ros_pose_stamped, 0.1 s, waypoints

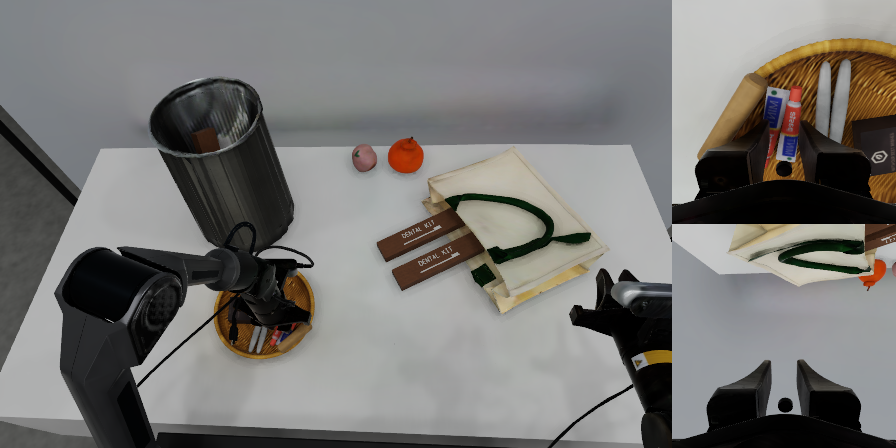R 276 -318 270, 95 -6 -31, 6 100 1, 22. L 276 199 36, -1 -3 -100, 17 98 -3, 26. Camera -9 7 851, 54 10 -84, 7 -99 -8
right_pose: {position: {x: 0.2763, y: -0.3178, z: 0.2704}, orientation: {x: 0.030, y: 0.809, z: -0.013, w: 0.587}}
right_gripper: {position: 0.0223}
left_pose: {position: {x: 0.2759, y: 0.1990, z: 0.0360}, orientation: {x: -0.086, y: -0.996, z: 0.014, w: 0.003}}
left_gripper: {position: 0.0261}

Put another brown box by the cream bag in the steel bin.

right_pose: {position: {x: 0.2766, y: -0.3169, z: 0.2710}, orientation: {x: 0.028, y: 0.808, z: -0.014, w: 0.588}}
right_gripper: {position: 0.0226}
left_pose: {position: {x: 0.2763, y: 0.1970, z: 0.0538}, orientation: {x: -0.086, y: -0.996, z: 0.016, w: 0.006}}
left_gripper: {position: 0.0253}
